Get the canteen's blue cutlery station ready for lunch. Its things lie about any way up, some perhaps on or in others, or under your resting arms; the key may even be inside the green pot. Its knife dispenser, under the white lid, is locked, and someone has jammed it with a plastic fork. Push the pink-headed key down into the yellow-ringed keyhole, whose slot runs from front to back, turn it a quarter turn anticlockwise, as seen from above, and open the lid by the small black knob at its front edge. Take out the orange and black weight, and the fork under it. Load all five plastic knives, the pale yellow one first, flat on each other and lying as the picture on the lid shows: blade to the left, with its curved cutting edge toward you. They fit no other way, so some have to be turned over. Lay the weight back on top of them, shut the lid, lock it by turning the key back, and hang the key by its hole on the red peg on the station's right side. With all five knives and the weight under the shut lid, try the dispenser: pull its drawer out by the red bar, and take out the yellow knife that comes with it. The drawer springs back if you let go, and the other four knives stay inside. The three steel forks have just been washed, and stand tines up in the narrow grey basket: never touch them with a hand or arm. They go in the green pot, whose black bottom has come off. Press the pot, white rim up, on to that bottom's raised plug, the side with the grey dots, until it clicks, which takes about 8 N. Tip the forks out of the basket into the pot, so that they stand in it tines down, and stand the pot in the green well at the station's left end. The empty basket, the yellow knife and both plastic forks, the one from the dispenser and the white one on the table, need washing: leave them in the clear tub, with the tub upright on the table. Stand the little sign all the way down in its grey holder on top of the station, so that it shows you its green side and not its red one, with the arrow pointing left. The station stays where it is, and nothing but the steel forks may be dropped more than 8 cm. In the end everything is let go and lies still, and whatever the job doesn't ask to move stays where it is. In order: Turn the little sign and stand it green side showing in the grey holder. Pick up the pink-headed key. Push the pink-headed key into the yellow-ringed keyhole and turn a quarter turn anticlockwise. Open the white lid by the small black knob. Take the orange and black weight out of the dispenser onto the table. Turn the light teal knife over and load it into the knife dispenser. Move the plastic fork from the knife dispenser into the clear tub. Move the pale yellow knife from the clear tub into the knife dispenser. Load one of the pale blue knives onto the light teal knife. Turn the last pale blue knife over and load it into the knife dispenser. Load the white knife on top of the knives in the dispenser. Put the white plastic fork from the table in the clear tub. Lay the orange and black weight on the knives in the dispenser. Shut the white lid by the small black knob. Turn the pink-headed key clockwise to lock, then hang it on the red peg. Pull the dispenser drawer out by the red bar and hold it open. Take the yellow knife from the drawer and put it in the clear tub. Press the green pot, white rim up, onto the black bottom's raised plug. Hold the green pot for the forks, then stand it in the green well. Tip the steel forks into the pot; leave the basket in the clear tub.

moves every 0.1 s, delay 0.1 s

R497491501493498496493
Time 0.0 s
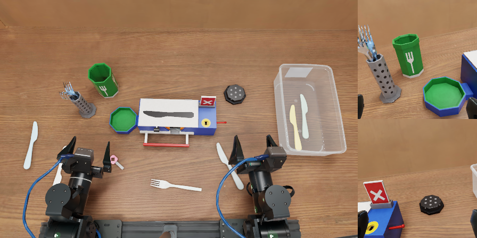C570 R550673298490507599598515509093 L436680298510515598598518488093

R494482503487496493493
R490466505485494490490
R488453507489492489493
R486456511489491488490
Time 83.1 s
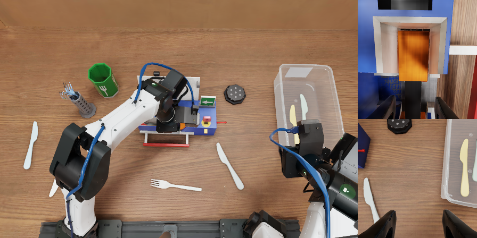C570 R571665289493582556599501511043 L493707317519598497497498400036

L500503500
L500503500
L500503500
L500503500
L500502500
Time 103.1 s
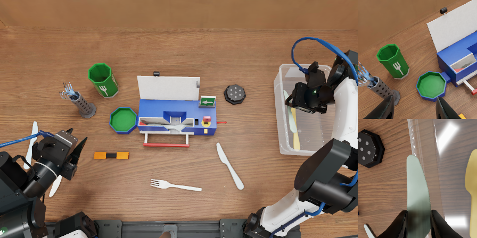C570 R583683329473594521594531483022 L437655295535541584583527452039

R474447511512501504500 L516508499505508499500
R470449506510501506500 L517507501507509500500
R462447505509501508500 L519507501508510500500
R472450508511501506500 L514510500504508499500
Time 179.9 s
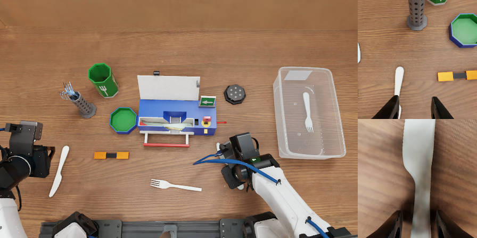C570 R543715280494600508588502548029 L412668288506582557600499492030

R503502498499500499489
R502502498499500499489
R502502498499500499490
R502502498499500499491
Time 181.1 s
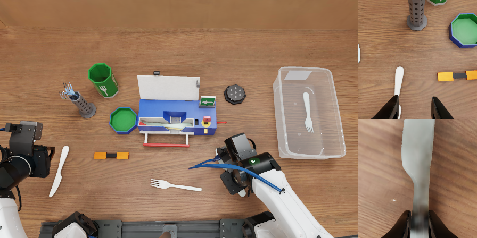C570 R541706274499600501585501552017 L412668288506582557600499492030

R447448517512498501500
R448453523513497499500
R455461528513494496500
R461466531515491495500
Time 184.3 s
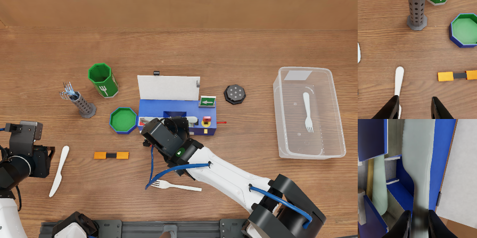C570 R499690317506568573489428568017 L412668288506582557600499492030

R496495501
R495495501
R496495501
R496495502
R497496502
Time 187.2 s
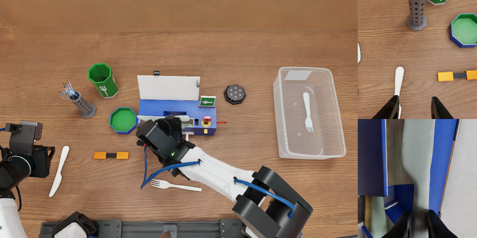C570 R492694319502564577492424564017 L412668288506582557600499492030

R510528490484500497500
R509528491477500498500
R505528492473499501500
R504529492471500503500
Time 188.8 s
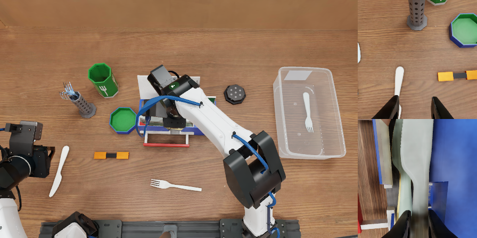C570 R494695321493599511501489599017 L412668288506582557600499492030

R503536486488500499500
R503536486488500499500
R503536486488500499500
R503536486488500499500
R503536486488500499500
R503536486488500499500
R503536486488500499500
R503536486488500499500
R503536486488500499500
R503536486488500499500
R503536486488500499500
R500500500500500500500
hold
hold
R501501501
hold
R500501500
R500501499
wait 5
R500491499500500500500
R501480499
R502478499506499498500
R502481500512499498500
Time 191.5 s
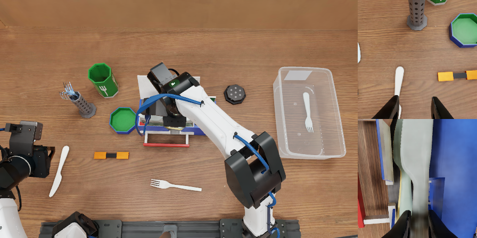C570 R494692321493599510501490599017 L412668288506582557600499492030

R505483498518499496500
R509485492520499494500
R513488490521499493500
R515492491521500491500
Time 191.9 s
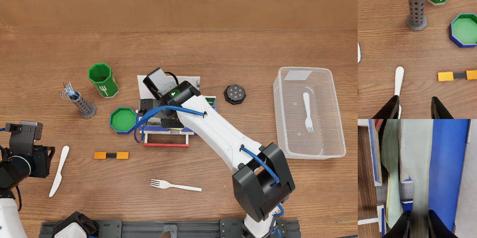C570 R492688322493596526498474597017 L412668288506582557600499492030

R517494492521501491500
R517494492522501490500
R518494492522501490500
R518493492522501490500
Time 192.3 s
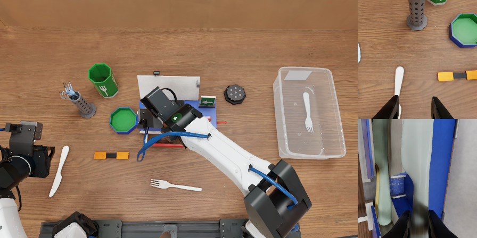C570 R493687321496588548496452588017 L412668288506582557600499492030

R518495493521501490500
R518497493520501490500
R515501493514501491500
R513504493509501492500
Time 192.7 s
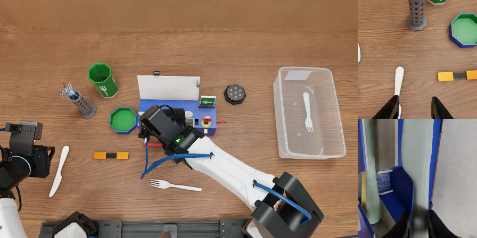C570 R495686320500573568493432573017 L412668288506582557600499492030

R510506494506501494500
R508507494505501495500
R507509493503500496500
R507508493502500496500
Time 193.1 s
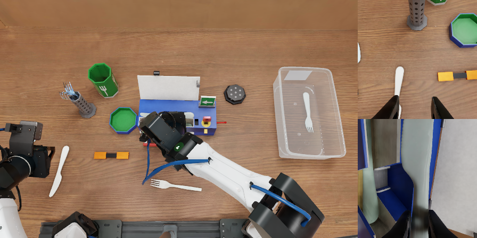C570 R495687319502569573491428568017 L412668288506582557600499492030

R507508493501500496500
R507506493501500496500
R507506493500500496500
R507506493500500496500
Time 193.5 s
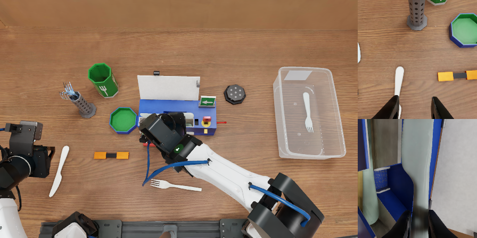C570 R496688319503568574491427567017 L412668288506582557600499492030

R507506494500500497500
R505504495
R503500498
R501497499
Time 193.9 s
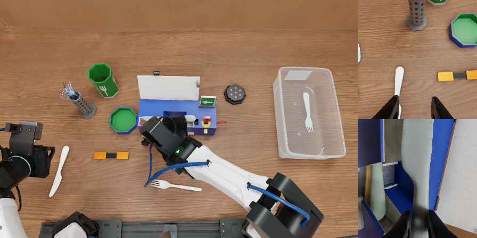C570 R497690318505568573488428568017 L412668288506582557600499492030

R500497500
R500497500
R500498500
hold
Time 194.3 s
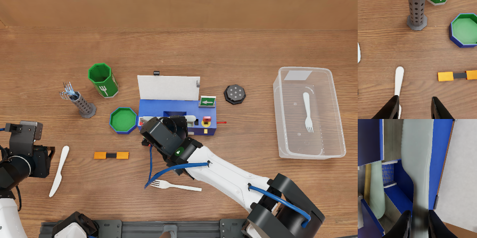C570 R497690318505567574489427568017 L412668288506582557600499492030

hold
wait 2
R499506498
R499512496501500501500
R499516496
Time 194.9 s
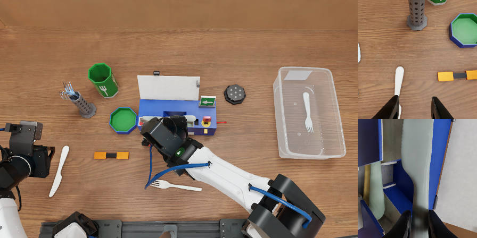C570 R497690318504567574489426567017 L412668288506582557600499492030

R499519497
R498520499
R497524500498502498500
R498528499497502497500
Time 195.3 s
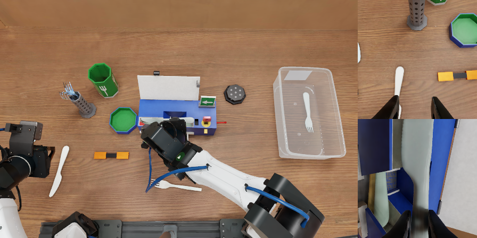C570 R496692317502565576490424565017 L412668288506582557600499492030

R499527499497502497500
R500521499496502498500
R501516499495502499500
R501514499488502501500
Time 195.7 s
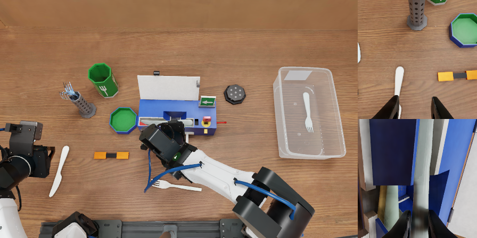C570 R495697317503566575489426566017 L412668288506582557600499492030

R500514500481502503500
R496514501476502506500
R493516501474503508500
R492518501472503509500
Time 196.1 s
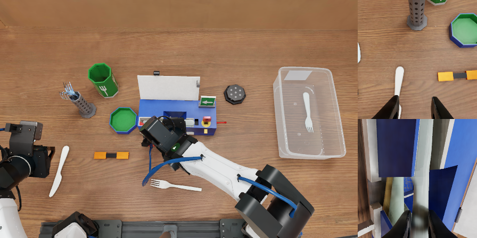C570 R496697317505577564490437577017 L412668288506582557600499492030

R492519500471503510500
R492520500471503510500
R493522498470503510500
R493524497469503509500
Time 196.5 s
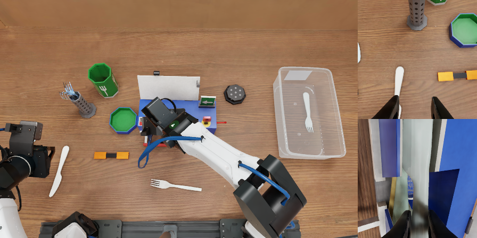C570 R496696318503590544494457590017 L412668288506582557600499492030

R493525496468503509500
R494525496468504509500
R495525496469504509500
R495528496476503507500
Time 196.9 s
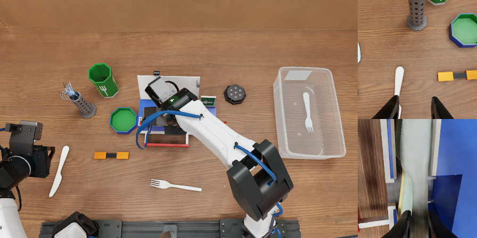C570 R495696319498598519498481598017 L412668288506582557600499492030

R495531495483503505500
R496531495488502503500
R496531495489502502500
R497531495489502502500
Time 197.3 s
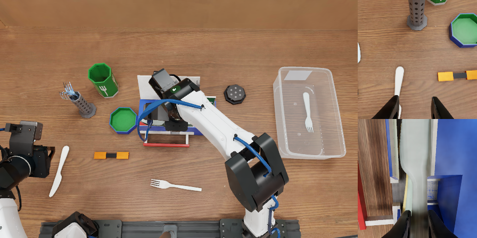C570 R495696319494599510500490599017 L412668288506582557600499492030

R497531495489502502500
R497531495489502501500
R497531495489502501500
R497531495489502501500
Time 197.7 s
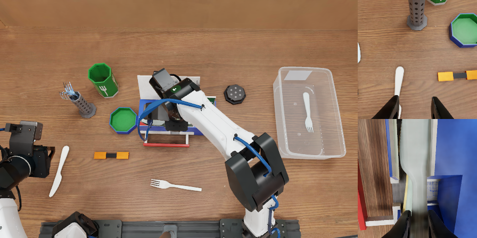C570 R495696319494599510500490600017 L412668288506582557600499492030

R497531495490502501500
R497531495490502501500
R497531495490502501500
R497530495490502501500
R497530495490502501500
R497531495490502501500
R500500500500500500500
hold
hold
hold
hold
R500500500
R500500500500500500500
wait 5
R500489500
R500478500
R500473501505500499500
R497470505512499500500
R498474504517499499500
R500480502520499498500
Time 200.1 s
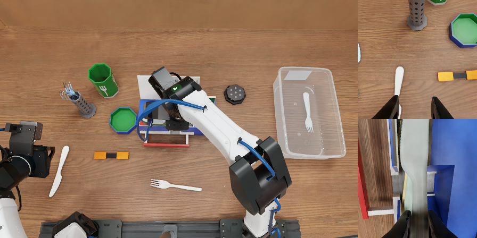C570 R496691319495599515499484599017 L412668288506582557600499492030

R505489498520499495500
R508493497520500493500
R509494498521501492500
R509493499523501492500
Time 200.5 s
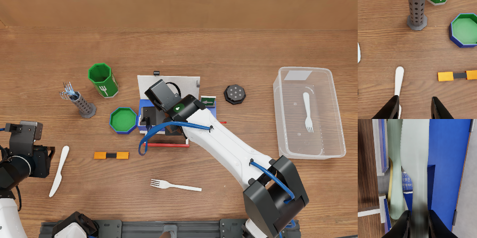C570 R495688319495593535496465593017 L412668288506582557600499492030

R510493499523501492500
R511493499522502492500
R511494500521501492500
R510496500521501491500
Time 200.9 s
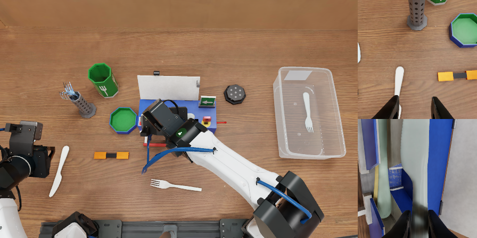C570 R496687318498580560494440580017 L412668288506582557600499492030

R508500499515501492500
R506503498509501493500
R503504499505501495500
R500505499504501496500
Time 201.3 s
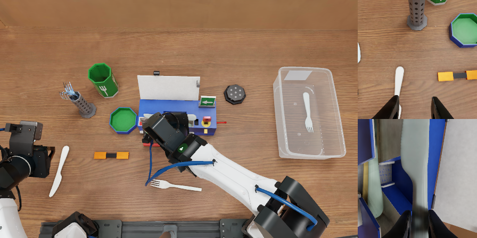C570 R497688318502570572492429570017 L412668288506582557600499492030

R499507498504500497500
R500507498502500497500
R501507497500500496500
R500505499500500497500
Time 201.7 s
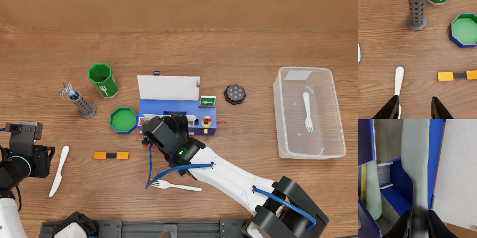C570 R497688318503567574492426567017 L412668288506582557600499492030

R500505499500500497500
R500505498499500497500
R500505498499500497500
R499505499
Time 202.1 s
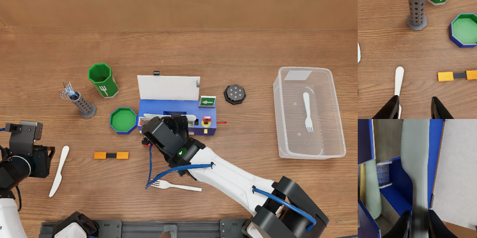C570 R497688318503566575491426566017 L412668288506582557600499492030

R500505499
R500503500
hold
hold
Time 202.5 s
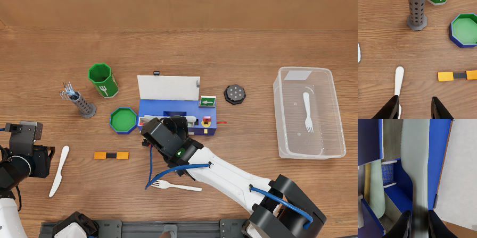C570 R497689317505567574489427567017 L412668288506582557600499492030

R499499501
R498498501
R498498501
R498498501
R499497501
R499497501
R499497501
R498497501501497505500
R498497501501493509500
R500499499500494508500
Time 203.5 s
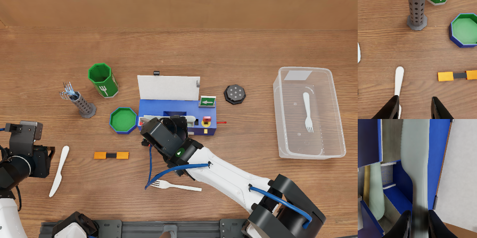C570 R497689318504567574490426567017 L412668288506582557600499492030

R506504495497495504500
R503504493498497502500
R502504491
R502503492
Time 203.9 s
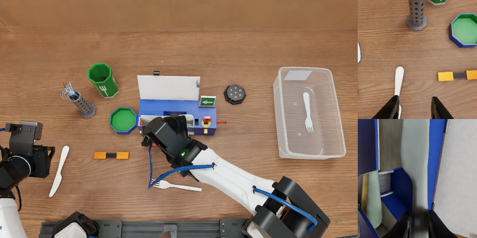C570 R495689318497566575490425566017 L412668288506582557600499492030

R503502494
R502507494
R501513495
R500519494
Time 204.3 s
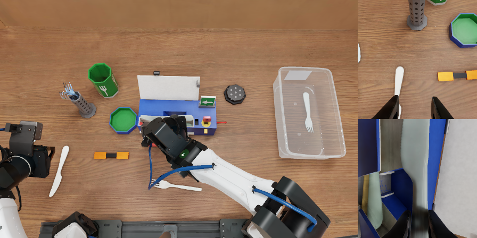C570 R495689318496566575491425565017 L412668288506582557600499492030

R501524493
R502529493497500499500
R503529493497501499500
R503526494497501499500
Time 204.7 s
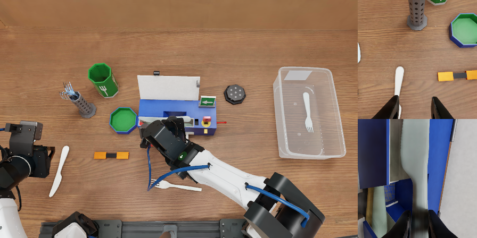C570 R493692318494565576492424564017 L412668288506582557600499492030

R503528492496500498500
R505527491493500498500
R506526489491499498500
R506525490484499499500
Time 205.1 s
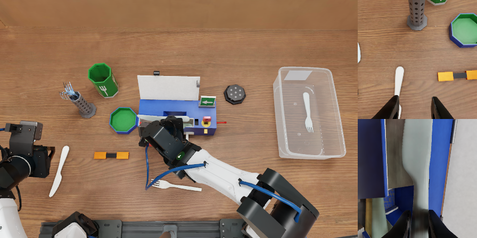C570 R492694319494563577495423563017 L412668288506582557600499492030

R506525491477499500500
R502523493473498504500
R501524493472498506500
R500525492471499506500
